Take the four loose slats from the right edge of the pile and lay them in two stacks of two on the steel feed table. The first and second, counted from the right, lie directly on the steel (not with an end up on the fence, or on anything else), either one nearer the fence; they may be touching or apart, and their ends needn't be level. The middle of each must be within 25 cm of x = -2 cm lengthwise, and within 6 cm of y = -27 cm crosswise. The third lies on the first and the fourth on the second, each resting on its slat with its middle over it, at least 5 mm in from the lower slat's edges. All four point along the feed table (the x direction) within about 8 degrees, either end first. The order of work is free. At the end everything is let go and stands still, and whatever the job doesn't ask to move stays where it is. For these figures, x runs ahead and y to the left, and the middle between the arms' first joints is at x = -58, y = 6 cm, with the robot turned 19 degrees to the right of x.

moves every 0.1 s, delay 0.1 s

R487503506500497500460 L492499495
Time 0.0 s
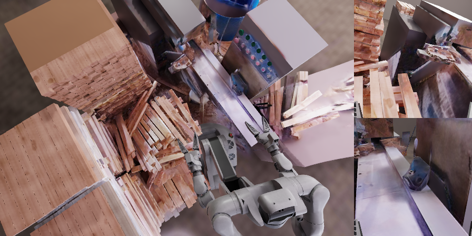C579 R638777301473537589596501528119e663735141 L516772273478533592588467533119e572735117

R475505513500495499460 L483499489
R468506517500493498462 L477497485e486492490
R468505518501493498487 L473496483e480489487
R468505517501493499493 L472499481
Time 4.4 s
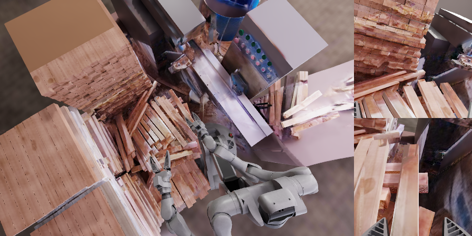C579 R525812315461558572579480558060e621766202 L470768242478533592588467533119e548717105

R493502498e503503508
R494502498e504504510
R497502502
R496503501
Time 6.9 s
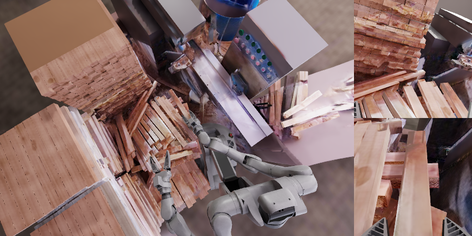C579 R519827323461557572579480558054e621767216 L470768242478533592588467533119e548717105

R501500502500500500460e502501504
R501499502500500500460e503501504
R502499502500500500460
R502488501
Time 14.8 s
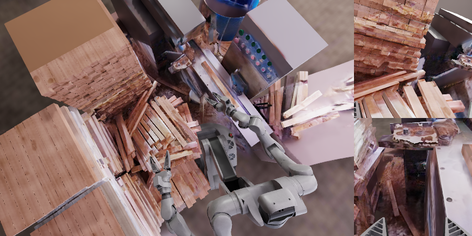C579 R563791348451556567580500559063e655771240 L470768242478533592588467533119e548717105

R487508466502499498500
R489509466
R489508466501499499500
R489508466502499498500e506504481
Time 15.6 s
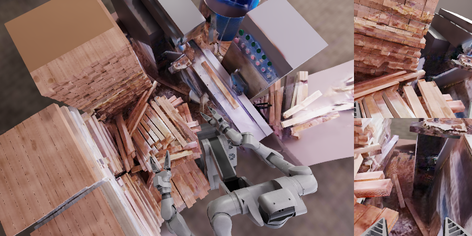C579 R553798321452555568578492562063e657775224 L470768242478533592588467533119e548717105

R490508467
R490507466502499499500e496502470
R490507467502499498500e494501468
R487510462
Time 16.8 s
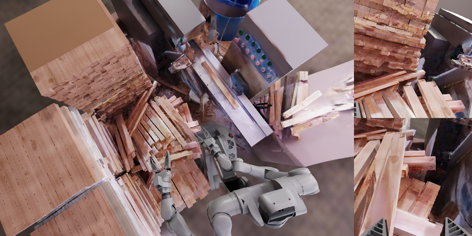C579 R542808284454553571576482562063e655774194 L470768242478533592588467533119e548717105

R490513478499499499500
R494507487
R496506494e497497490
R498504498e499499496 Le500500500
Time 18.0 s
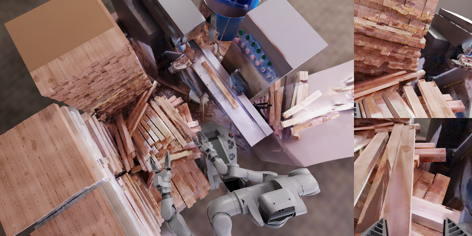C579 R538816277455554571576481563063e654773188 L470768242478533592588467533119e548717105

R498502499
R498501499e500501502 Le500500500
R498503498
R498502499e500501502 Le500500500
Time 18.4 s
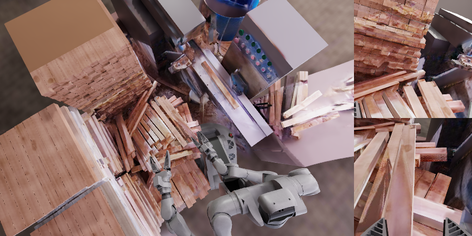C579 R538816276454554571576481562063e654773188 L470768242478533592588467533119e548717105

R498503499
R498503499
R498503498
R498501499
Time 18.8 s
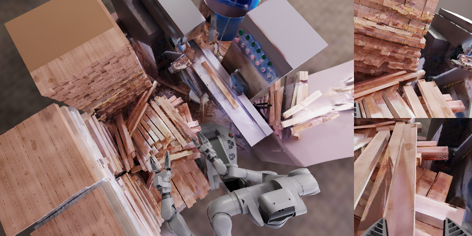C579 R537818276454554571576481563063e654773189 L470768242478533592588467533119e548717105

hold
hold
hold
R493506511
R488514521
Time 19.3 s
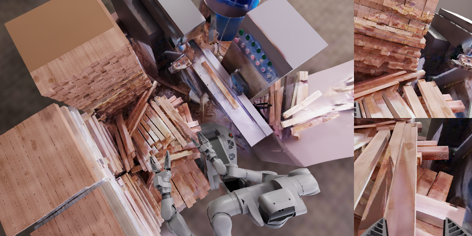C579 R536819276454554571576482563063e653773189 L470768242478533592588467533119e548717105

R490513521
R492510512e489498498
R496506505e494499497 Le500500500
R495505496
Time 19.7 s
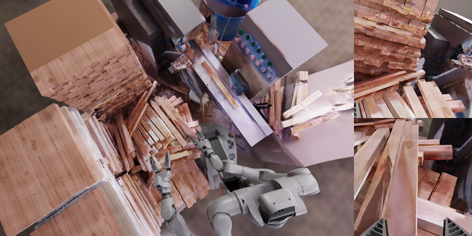C579 R533823282454553571576481563063e649773192 L470768242478533592588467533119e548717105

R495502496e497500502 Le500500500
R491502495
R493503498
R494505501
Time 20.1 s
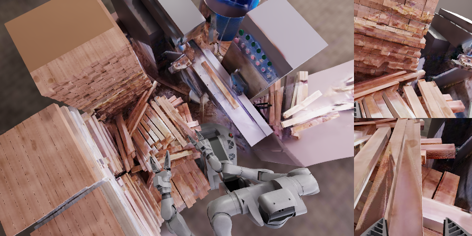C579 R530824281455553571576481562063e647773192 L470768242478533592588467533119e548717105

R496507506
R496509509
R491506517
R485502524e479498510
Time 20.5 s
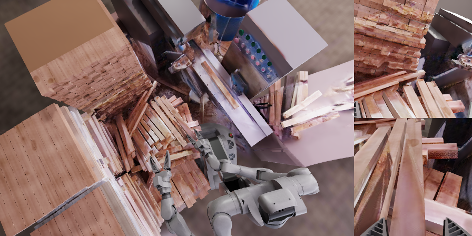C579 R528827284454554571576481563062e644773194 L470768242478533592588467533119e548717105

R482498529e476497512
R483497529
R484497530
R483497530
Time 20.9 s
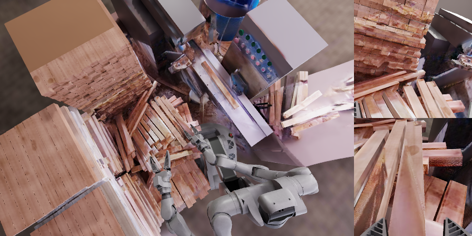C579 R522826293454554571576482563063e637772199 L470768242478533592588467533119e548717105

R483497529
R482496530
R482496530
R482496530
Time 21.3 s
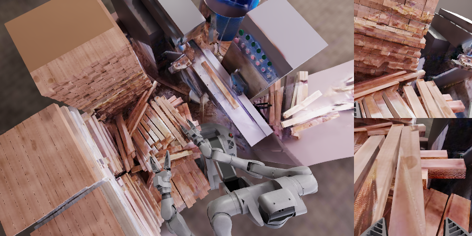C579 R515826304454554571576481563063e629770207 L470768242478533592588467533119e548717105

R482496530
R482496530e483491530
R487498521e489493525
R492499514
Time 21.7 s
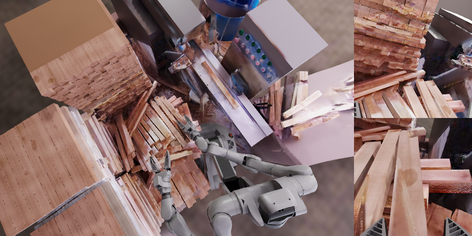C579 R508826314454554570576482563064e622767216 L470768242478533592588467533119e548717105

R496501506501500500460
R498500502500500500460
R501499502500501500460
R501499501500501500460
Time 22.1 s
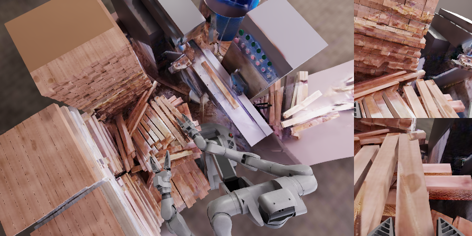C579 R507826316454554571576482563047e620766219 L470768242478533592588467533119e548717105

R500499501500500500460
R501489502
R502478502
R505460504
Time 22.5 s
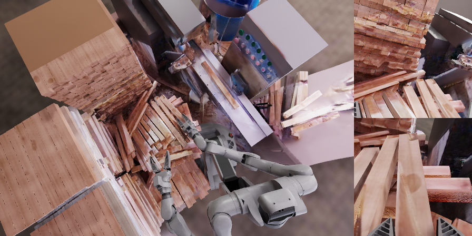C579 R506823316454553571576482563047e620766219 L470768242478533592588467533119e548717105

R508449504e504501509
R505467502e503501508
R502487503
hold
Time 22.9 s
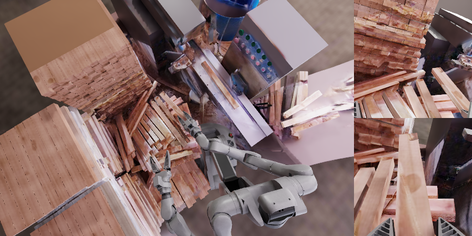C579 R508809317454553571576482563047e621766221 L470768242478533592588467533119e548717105

hold
hold
R509492507499501501490
R519485515
R525482521498502502490
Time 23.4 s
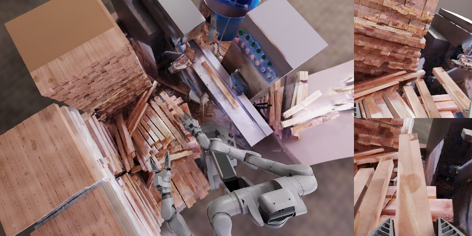C579 R510807319454554571576483562047e622767222 L470768242478533592588467533119e548717105

R524484518497502502490
R524483518498502502490
R523483517497502502490
R525485518497502503490
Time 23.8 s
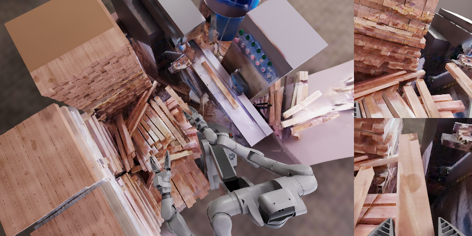C579 R520799327455555571579487561047e625768225 L470768242478533592588467533119e548717105

R524484518497502503490
R526487519497502503490
R525489518496502503490e510501514
R527491520497502503490e512502515
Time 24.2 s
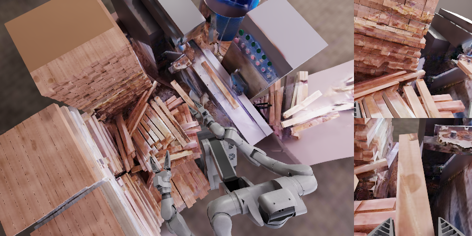C579 R529794334454556569581494559047e628769228 L470768242478533592588467533119e548717105

R529491524498503503490
R529494522497503503490
R528496520497502503490
R528498520497502503490
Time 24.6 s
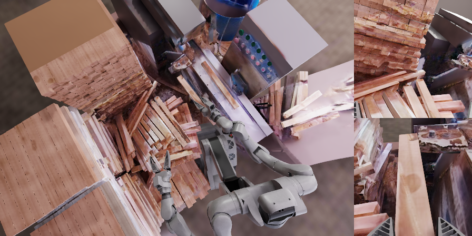C579 R542790344454557568583500556047e632769234 L470768242478533592588467533119e548717105

R528500521497502503490
R528500521498502503490e520501515
R529500521498502503490e523501516
R532498525499503503490
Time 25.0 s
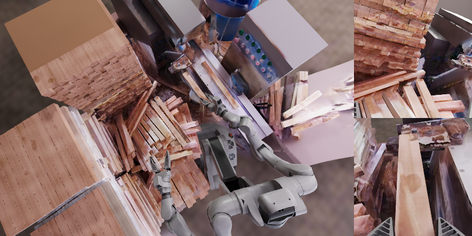C579 R551791350453558567584506554047e637769238 L470768242478533592588467533119e548717105

R530498524499502502490
R528499522499501502490
R530500522
R528502521e526496516
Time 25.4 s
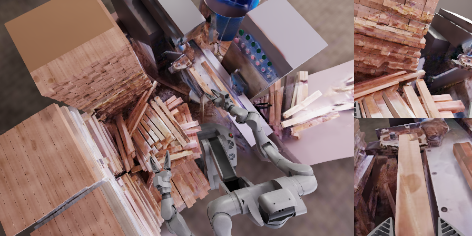C579 R564791360453558567585509552047e646769244 L470768242478533592588467533119e548717105

R524502519e526496515
R522502517
R513506511
R508509507
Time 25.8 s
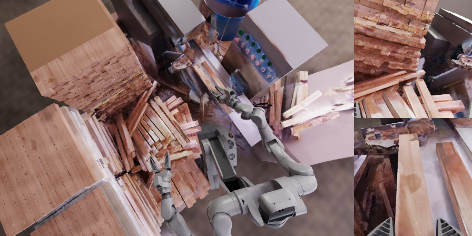C579 R571792365453558567585509552047e653768247 L470768242478533592588467533119e548717105

R506510505
R505511503e511499502
R505510503e511499502
R505507504
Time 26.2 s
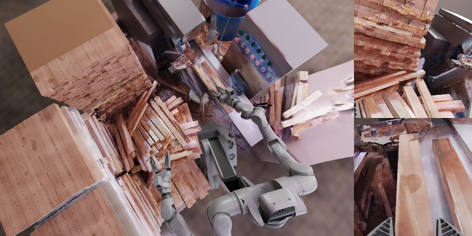C579 R572796366453558567585509552047e656768248 L470768242478533592588467533119e548717105

R503504504
R501503502
R502504502
R501505501
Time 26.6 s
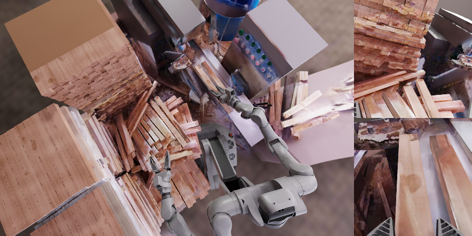C579 R573797367453557567585509552047e658768248 L470768242478533592588467533119e548717105

R502505501
R502504501500501500514
R502502501500501500510
R501502501500501500510e503499502
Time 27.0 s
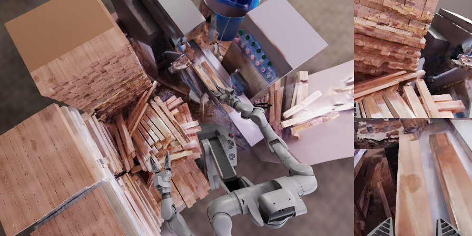C579 R573798367453557567585510552050e658768248 L470768242478533592588467533119e548717105

R502502501e504499502
R502501501
hold
hold
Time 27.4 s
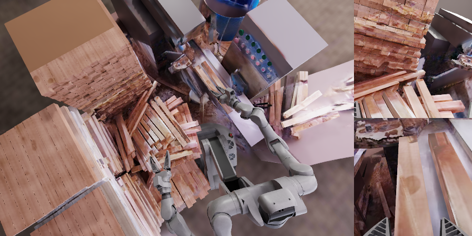C579 R574799367453557567585509551055e659768248 L470768242478533592588467533119e548717105

hold
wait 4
R499485500
R499470500
R489466494
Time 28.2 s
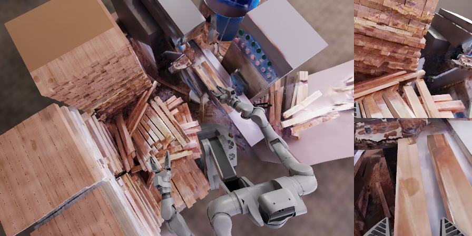C579 R574796367454558567586510551055e658768249 L470768242478533592588467533119e548717105

R479473487500498499500
R471484481500498499500e483498504
R470490480501498498500
R470499478
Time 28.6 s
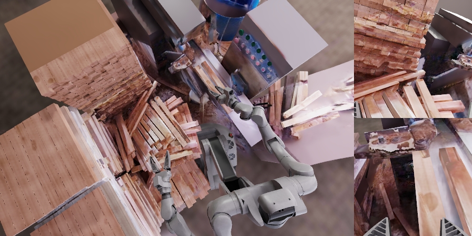C579 R567788362454558567585508552055e652766250 L470768242478533592588467533119e548717105

R471503476501498498500
R473508475
R474509475501499498500
R475510475501499497500e489504489
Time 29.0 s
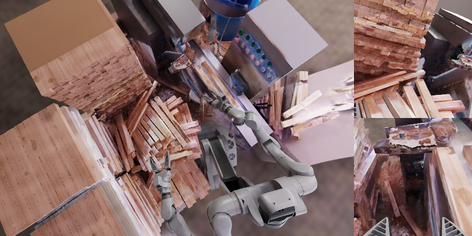C579 R555789353454559567584505554055e646768247 L470768242478533592588467533119e548717105

R475510475501498497500e489503489
R475509475
R476510475500499498500
R476511474500499497500
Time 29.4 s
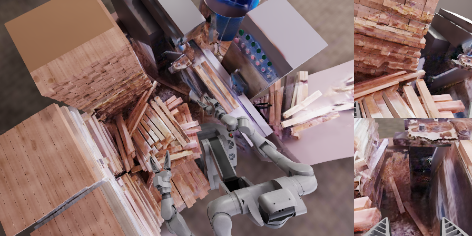C579 R545793343455560566583501556055e641769242 L470768242478533592588467533119e548717105

R476510475501498497500
R476510475501498497500
R477511476501499497500e479501477
R476510475501499498500e477500474
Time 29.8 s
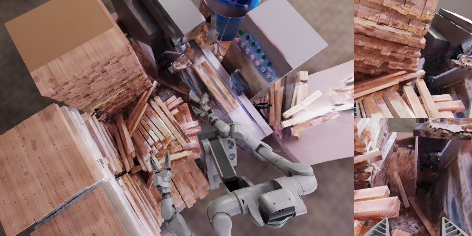C579 R536796333456560566582497557055e636769237 L470768242478533592588467533119e548717105

R472513469500498498500
R474513471500498497500
R476510475500499497500
R476509475501499498500e480495478
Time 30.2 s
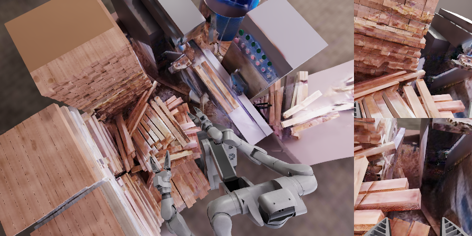C579 R525802321457562566580493559055e628769228 L470768242478533592588467533119e548717105

R475509475501499498500e481495475
R473512470500498498500
R474510472
R476510475500499498500
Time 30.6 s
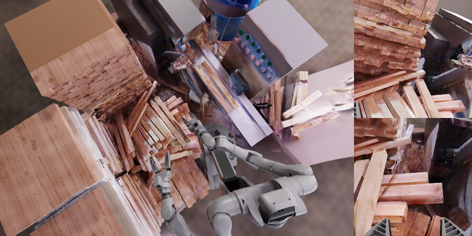C579 R516805312457562566579490560055e622767221 L470768242478533592588467533119e548717105

R476511476500499498500e482490480
R485506486e487493483
R485509483
R485510486501499499500
